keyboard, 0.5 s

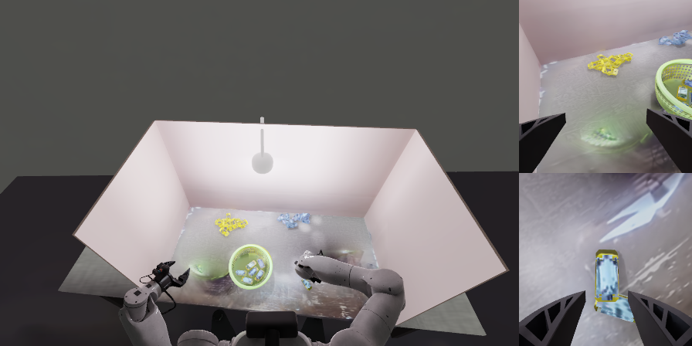R 217 1267 434, 15 97 17, 75 0 -66, 41. L -395 1093 421, 32 56 76, 92 3 -40, 90. Camera 1322, -2 73 68, 100 2 0

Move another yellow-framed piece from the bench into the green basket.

R> d7 f29 w7 k7 j6 x2
